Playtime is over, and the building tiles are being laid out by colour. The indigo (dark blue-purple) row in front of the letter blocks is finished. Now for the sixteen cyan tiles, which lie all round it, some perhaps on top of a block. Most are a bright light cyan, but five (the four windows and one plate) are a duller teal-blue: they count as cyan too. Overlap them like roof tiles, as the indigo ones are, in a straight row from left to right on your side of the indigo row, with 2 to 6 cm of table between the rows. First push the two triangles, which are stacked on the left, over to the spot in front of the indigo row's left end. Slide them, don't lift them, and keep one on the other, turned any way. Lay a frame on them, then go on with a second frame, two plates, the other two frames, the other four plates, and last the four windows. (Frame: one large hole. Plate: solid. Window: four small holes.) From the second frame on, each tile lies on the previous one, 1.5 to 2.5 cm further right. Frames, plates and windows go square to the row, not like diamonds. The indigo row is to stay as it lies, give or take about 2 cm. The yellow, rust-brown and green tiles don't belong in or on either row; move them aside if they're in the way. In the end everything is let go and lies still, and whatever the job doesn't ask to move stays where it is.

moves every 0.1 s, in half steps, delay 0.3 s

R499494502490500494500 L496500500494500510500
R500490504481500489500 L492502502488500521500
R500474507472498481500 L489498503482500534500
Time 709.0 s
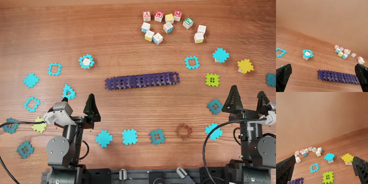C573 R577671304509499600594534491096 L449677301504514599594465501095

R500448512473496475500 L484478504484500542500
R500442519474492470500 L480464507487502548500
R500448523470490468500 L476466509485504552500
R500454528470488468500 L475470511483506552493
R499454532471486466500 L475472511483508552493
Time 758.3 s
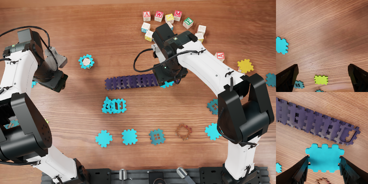C573 R516708321488599498594512533052 L414703322490600500590509457077

R432482445496530511500 L420506520498534492500
R434488446494530510500 L420512520500532493500
R442496449495526509500 L428522515500526493500
R452502455493522508500 L440526511499520495500
R466510459492518505500 L455524505499514495500
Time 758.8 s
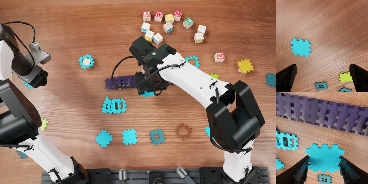C573 R500708313483599499596516521052 L398704327493600499582505443079

R488510469492514502500 L474516501499510495500
R493516473493510500500 L488506497500508496500
R497522475494508499500 L496500495500506496500
R495524474494504499500 L496498495500504496500
R498526473493504496500 L496500495
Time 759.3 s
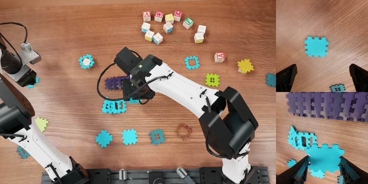C573 R489708308478598501597522510052 L388709330494600498577503436079

R501528475493502496500 L497500493
R502526478493502496500 L499502495
R503526479493502496500 L500502496
R503524479493502496500
R507520481495502497500
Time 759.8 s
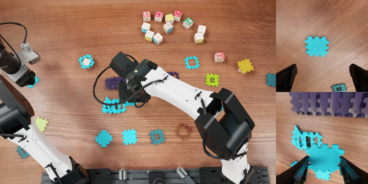C573 R485710305477597501597523508052 L387708330496600499576502435079

R510516483495502497500
R512514484496500495500
R514514485496500495500
R514514485496500495500
R514514488496500495500
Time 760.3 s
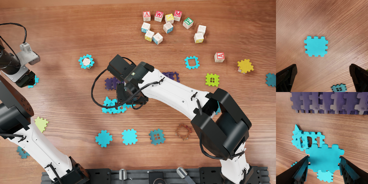C573 R484712305477597501597523507052 L388708330496600499576502435079

R512510488
R506504494
R505502496
hold
hold
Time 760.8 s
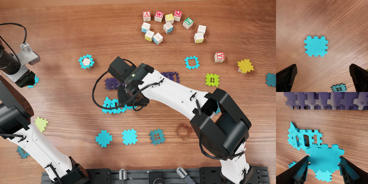C573 R485714303479598499597521507052 L388708330496600499576502435079

hold
R499496502
R486508503 L494526506
R475518506 L489546510500502500500
R469526509 L489558510
R469526512 L491554507498504499500
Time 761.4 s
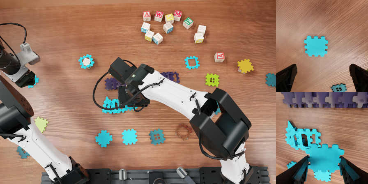C573 R486714302479598499598521507052 L388709330497600499576502435079

R469518516 L495542504
R471510517503502507500 L499534502
R473506519503502507500 L500530500
R476502516 L501524498
R479500515 L502526497
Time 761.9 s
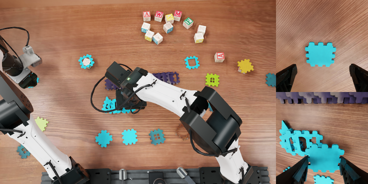C573 R483720302480598497598520507052 L385718332496600499575502434079

R479500515 L502528497
R480502514 L502530497
R483500513 L503528495
R484498511 L504524493
R486496512 L505520491
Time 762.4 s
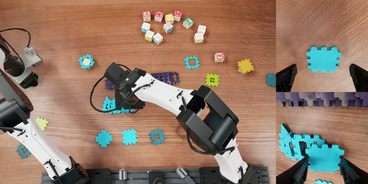C573 R482722302480598497598520507052 L385721333496600499575503434079

R486496512 L505518491
R486496512 L507516492
R486496512 L507516492
R487496511 L505516491
R491496507 L505514491
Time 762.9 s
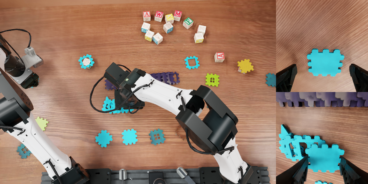C573 R482722303480598498598520507052 L384722333496600499575503434079

R495498504 L503508495
L501504498
L501504498
L501504498
L501504498
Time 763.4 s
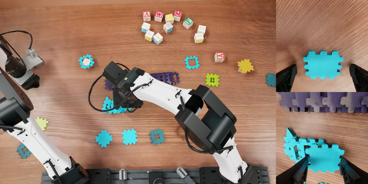C573 R480722304479598499597521507052 L385724333497600499575502433079

R500500500500500500519 L501504498498502499469
R500500500500500500519 L501504498498502499469
R500500500500500500510 L502502497498502499484
L503502499
L503502499
hold
R495482504503500502506 L500486504503500502506
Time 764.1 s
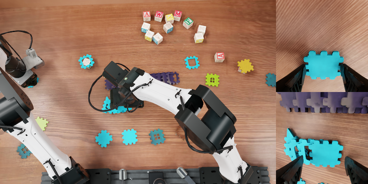C573 R480722304479598499597522507070 L385724333496600499574502433052

R491466507506498506506 L495468509507500504500
R501442505506500506500 L500440504507500504500
R512420500 L503414499507498504500
R529404510505498503500 L511390497509496505500
R537392524509498505500 L512370507516492512500
R549410539509498505500 L530372509519486516500
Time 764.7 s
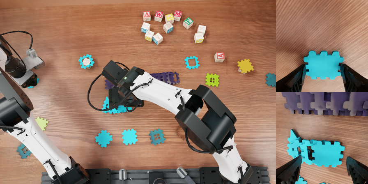C573 R480720303479598498598521506075 L386723330499600495574497433052

R566434549509498501500 L550392498517480515500
R575456550508496498500 L573426488511478513500
R576464548507494497500 L581450486509476512500
R577464546507492497500 L578460486510472515500
R580464546508492495500 L575460484510470515500
